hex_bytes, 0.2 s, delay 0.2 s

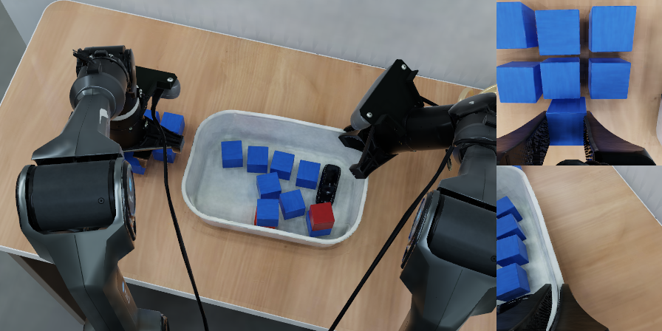R 151 890 472, -60 73 32, 57 11 82, 10. L -172 915 451, 0 100 -3, 97 -1 -23, 29. Camera 959, 0 90 43, 100 0 0

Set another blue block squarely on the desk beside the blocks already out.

800800800800800800F288008087FD800800800FFF
